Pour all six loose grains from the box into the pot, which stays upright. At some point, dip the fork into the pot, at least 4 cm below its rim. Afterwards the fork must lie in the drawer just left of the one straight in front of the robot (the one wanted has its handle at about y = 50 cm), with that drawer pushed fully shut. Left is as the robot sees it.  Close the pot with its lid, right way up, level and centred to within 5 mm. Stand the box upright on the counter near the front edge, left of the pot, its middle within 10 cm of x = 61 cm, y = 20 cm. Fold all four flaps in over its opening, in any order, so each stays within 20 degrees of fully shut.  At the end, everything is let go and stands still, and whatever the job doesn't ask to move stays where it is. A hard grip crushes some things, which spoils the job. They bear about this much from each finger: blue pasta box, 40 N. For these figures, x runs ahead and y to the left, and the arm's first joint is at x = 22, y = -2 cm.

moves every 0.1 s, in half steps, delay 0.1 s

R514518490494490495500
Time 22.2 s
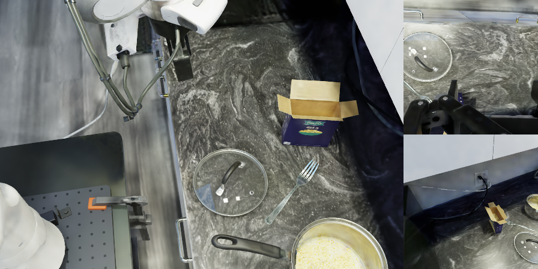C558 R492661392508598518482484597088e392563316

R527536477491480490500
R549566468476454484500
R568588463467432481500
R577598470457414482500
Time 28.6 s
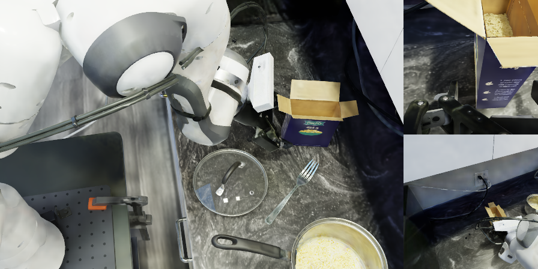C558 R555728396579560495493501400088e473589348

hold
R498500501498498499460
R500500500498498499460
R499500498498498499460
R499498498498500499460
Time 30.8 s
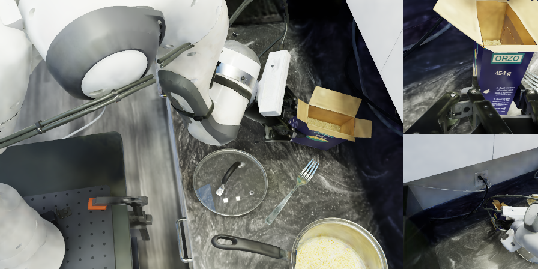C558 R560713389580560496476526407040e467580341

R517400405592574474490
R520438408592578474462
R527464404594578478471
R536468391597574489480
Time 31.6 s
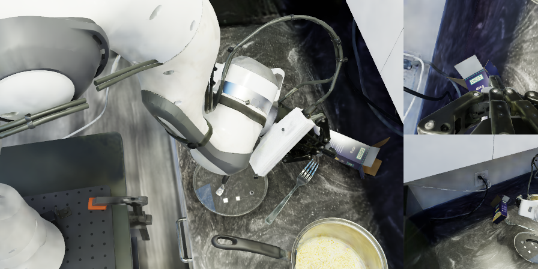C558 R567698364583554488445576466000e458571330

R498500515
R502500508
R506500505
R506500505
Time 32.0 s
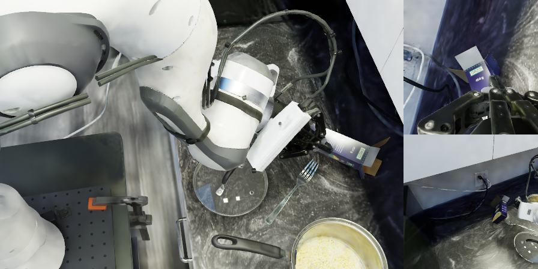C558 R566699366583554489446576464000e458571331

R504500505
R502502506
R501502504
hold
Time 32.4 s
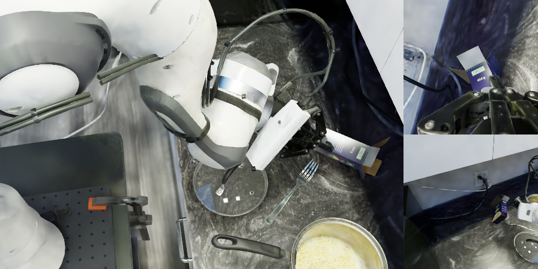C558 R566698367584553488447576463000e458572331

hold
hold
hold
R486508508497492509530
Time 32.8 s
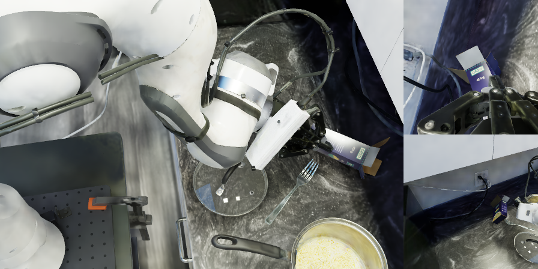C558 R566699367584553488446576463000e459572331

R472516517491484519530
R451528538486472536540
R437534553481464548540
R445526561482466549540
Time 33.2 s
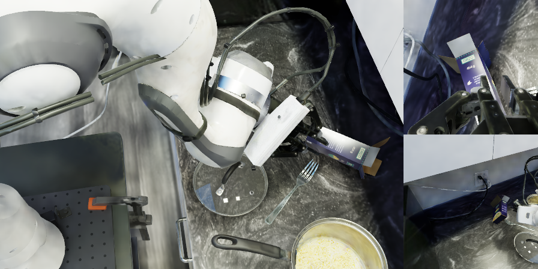C558 R561702370578562491442567455026e459572331

R458518561484468544540
R473510563488474537540
R481510562490476535538
R487512560491478532530
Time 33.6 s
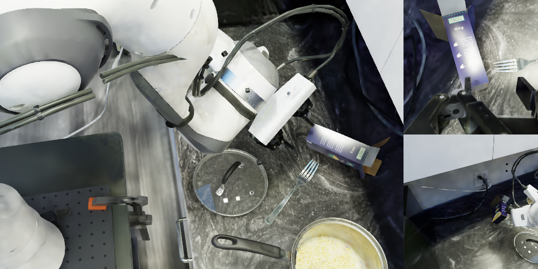C558 R554705379563577494435548441063e459572332

R493514561493480531521
R499516559499478530512
R505514559503474530500
R513514548511470530500
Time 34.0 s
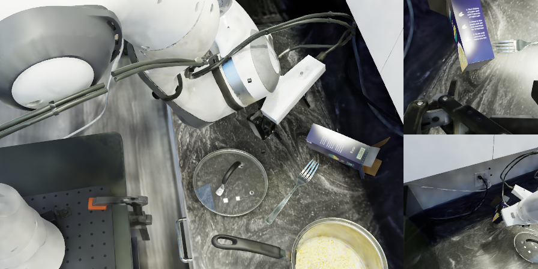C558 R551707387550587494434533432088e460573333

R519512536518468532500
R529510518525468528500
R534508509530468524500
R535506500534470521500
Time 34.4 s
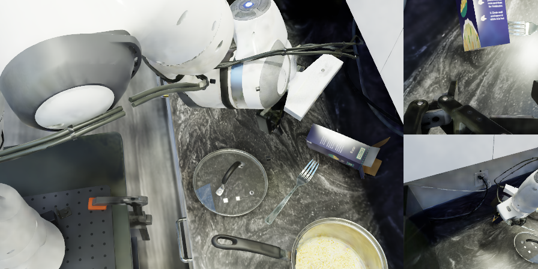C558 R551709391533594505439525425088e465576329

R535504498537472518500
R536502495538472516500
R540500494542472514500
R541500490541474513500
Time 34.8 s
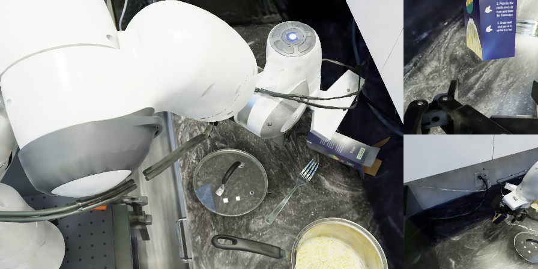C558 R554711389520595523447530420088e471581315

R540500488541476513500
R538500488540478513500
R537498491537480512500
R531496499528486508500
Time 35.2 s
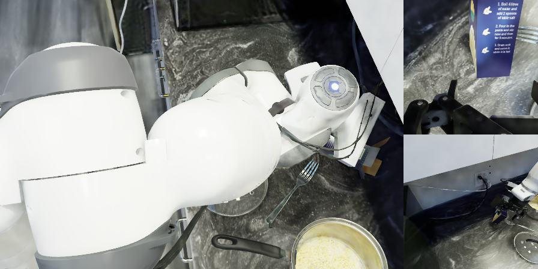C558 R557712385508591540454539420088e476591297

R525494505520494502500
R517494509511498501500
R511492507
R509490503
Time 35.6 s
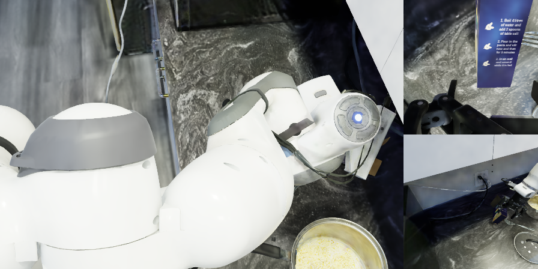C558 R559712385504587549456546422088e478599289

R511490497
R509494495
R506498494
R503500495
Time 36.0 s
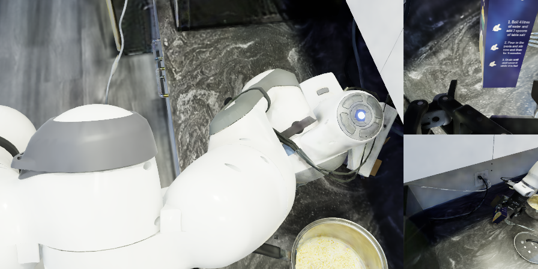C558 R561711386504587549457546423088e479600289

R499500496
hold
hold
hold
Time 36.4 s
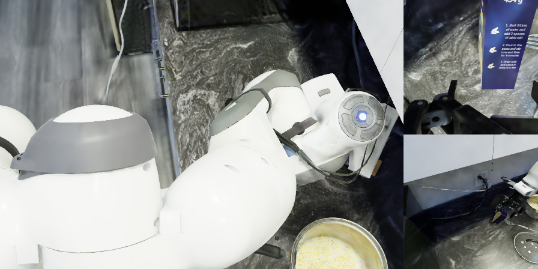C558 R561711385504587549457546423088e479600289

hold
R510506493500498500500
R523510485498496501500
R534514481
R543516483
R544520487
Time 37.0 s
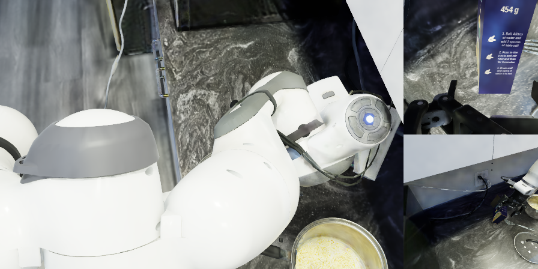C558 R563711383503587549458545422088e479601288

R541524490500498500500
R540526494
R541526498
R534522500
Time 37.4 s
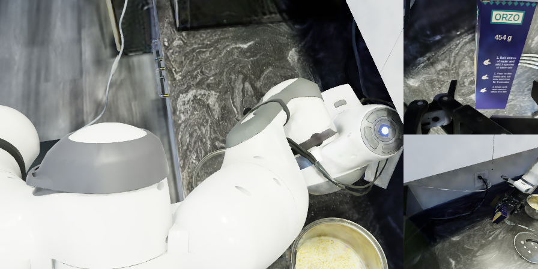C558 R568713381503587550458546422088e481604287

R524518503
R516514504
R513510502
R511510501
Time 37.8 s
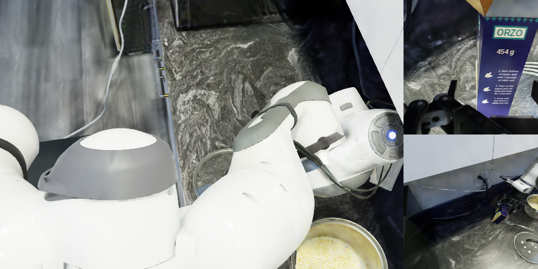C558 R570714381502586551458547422088e482607287

R510510499
R508508500
R506506500
R504502499
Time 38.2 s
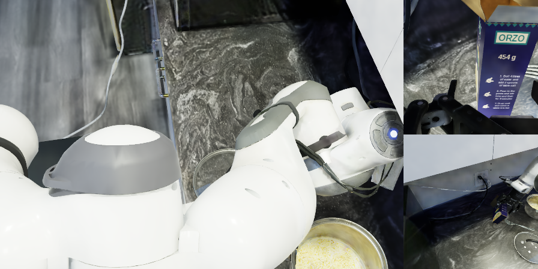C558 R571715381502587550458546421088e483607288

hold
hold
hold
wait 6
R498498499498500501460
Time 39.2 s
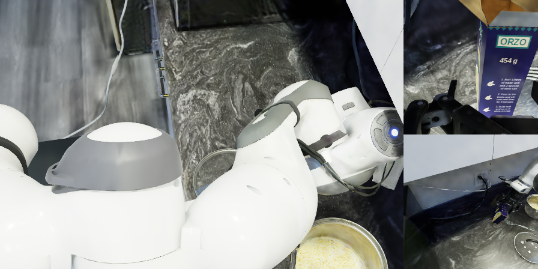C558 R571716381503587549459546421088e483607289

R498498499498500501460
R498498499498500501460
R498498499498500501460
R499498498498500501460
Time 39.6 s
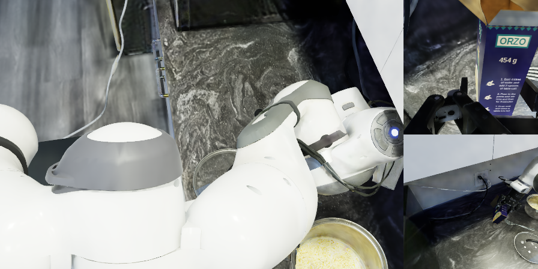C558 R571716381502587549459545421061e483607289

R499498498500500500460
R500498500500500500460
R500498500500502500461
R500498500500502500461
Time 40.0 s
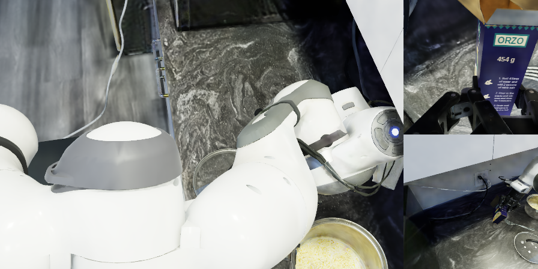C558 R571716381502587549459545421040e483607289

R500498500500502500461
hold
hold
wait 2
R500482500495502489490
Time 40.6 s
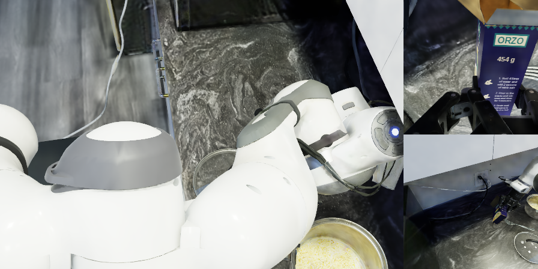C558 R571716381502587549458545421040e483606289

R500466500487504479490
R499458496477514467490
R492458494469524459490
R484462490467528460490
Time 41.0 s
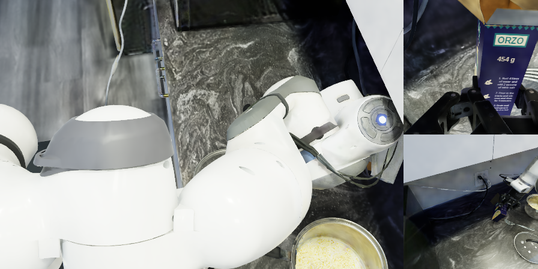C558 R572712381512589544459545421040e481601293

R479460487467530462490
R478452484469528468490
R477448480473528473490
R464438471473534481490
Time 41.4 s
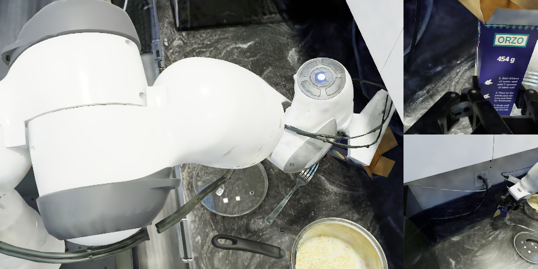C558 R571709380533591525454539420040e475585311

R452432465473540487490
R431428446475554493490
R415428427475568495490
R423450425482568489490
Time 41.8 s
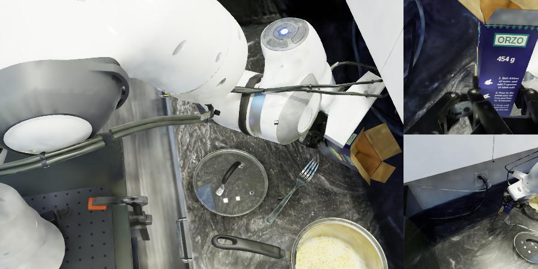C558 R566700375542591505437532429040e462574324

R435472430488564481490
R454496437496558474490
R468514443502552472490
R485518444511548467490
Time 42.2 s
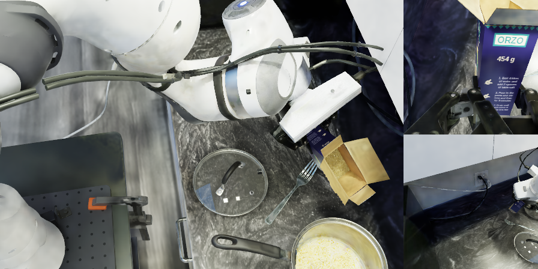C558 R558693365549586485420537453040e450567328

R497516442517546466490
R511506438524544463490
R518500436528542462490
R524492441531536464490
